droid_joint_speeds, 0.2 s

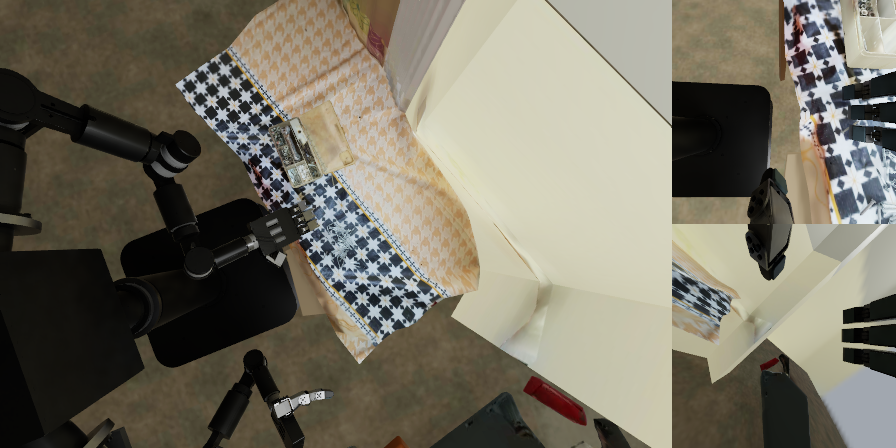R joints 95 -73 -123 -49 86 -126 -10, 344 -468 196, 92 0 -39, -1 100 -3, 114, tips -112 -40 144, -161 -174 131, -136 -196 131, -109 -214 123. L joints -121 -94 -18 72 36 -95 102, 361 25 41, -42 1 -91, 66 69 -29, 114, tips -112 42 144, -161 172 120, -137 197 120, -106 212 122. Camera 519 -35 1200, 2 4 -100, 93 -37 0

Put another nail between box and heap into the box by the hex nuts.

[0.00, 0.00, 0.00, 0.00, 0.00, 0.00, 0.00, 0.00, 0.000, 0.000, 0.000, 0.000, 0.000, 0.000, 0.000, 0.000, 0.000, 0.000, 0.000, 0.000, 0.03, -0.30, -0.09, -0.41, 0.17, -0.12, -0.18, 0.00, 0.000, 0.000, 0.000, 0.000, 0.000, 0.000, 0.000, 0.000, 0.000, 0.000, 0.000, 0.000]
